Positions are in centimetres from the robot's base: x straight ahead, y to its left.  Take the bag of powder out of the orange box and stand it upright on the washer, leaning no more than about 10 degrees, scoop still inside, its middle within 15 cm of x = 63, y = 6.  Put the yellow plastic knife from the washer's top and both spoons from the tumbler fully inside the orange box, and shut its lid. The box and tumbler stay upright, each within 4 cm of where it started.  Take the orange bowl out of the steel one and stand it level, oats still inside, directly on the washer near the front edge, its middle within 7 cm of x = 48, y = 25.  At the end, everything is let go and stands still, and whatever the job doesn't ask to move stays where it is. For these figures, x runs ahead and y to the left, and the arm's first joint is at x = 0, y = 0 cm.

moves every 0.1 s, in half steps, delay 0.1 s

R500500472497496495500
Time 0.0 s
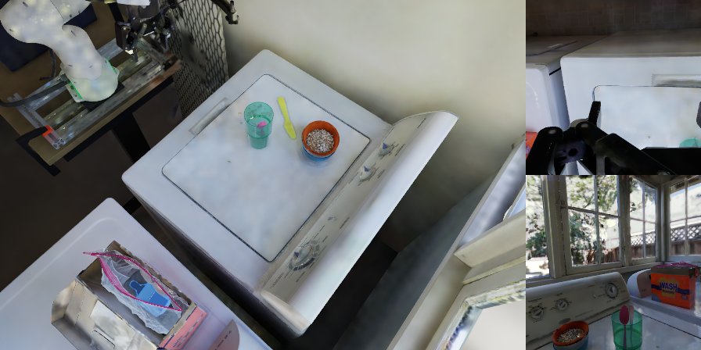C563 R427675423488598482568522570084e331597494

R500500443495494491500
R498502415492490487493
R493504396490488484493
R492506392490486484494
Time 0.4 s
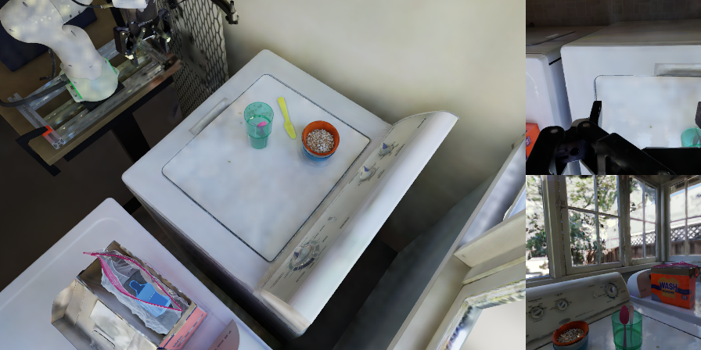C563 R428674412496598479567518572077e331596493

R492508394490484484495
R492506394488484484495
R491506396488484486500
R491506396490486486500
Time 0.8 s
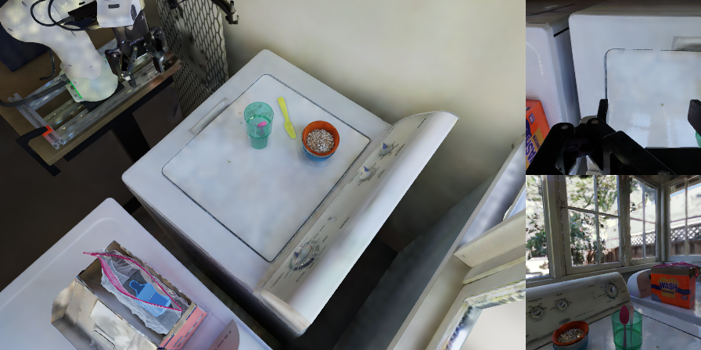C563 R428674399505597475565516575072e332595490

R493506396492486487500
R493506396492486487500
R493506396494486489491
R495504394496488489491
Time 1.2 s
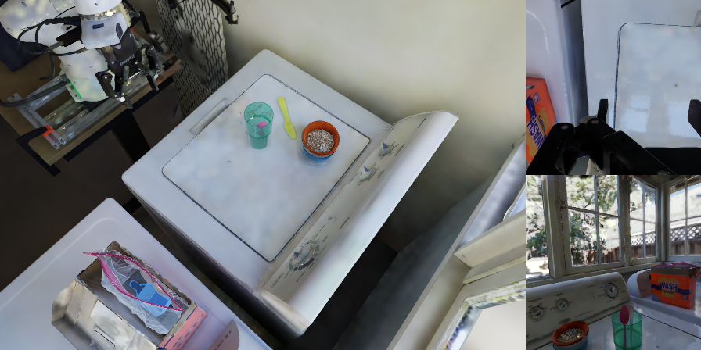C563 R427675385514595473562513578070e334594486

R498500393496488489494
R502498391498488490496
R506498392501488490500
R510500394504488488500
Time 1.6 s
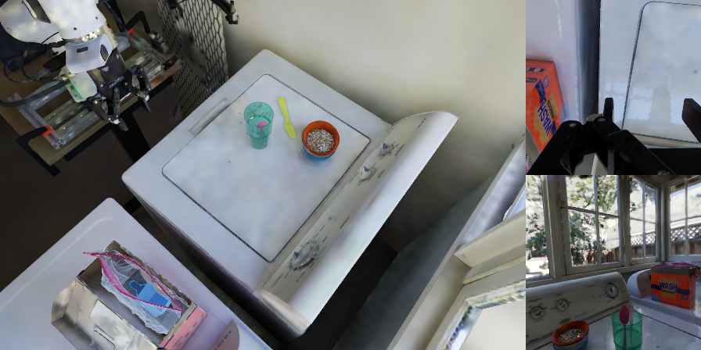C563 R425675368521594473559511580058e338591477

R514500395504490488500
R516500395504490488500
R516500395504490488500
R516498393502490488491
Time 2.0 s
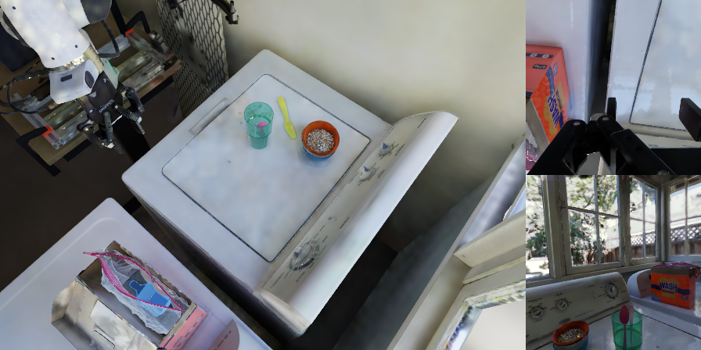C563 R425676354527593475556506583057e344590468

R516498391499490490491
R516498391498490490494
R516498391493490491496
R514500389491490491500
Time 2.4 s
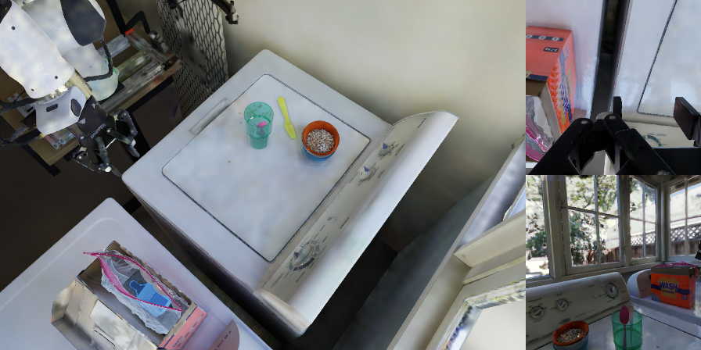C563 R425676341532592476554503584049e350590460

R513500389491492491500
R513500389489492490500
R511498386487492492500
R511498386485492492500
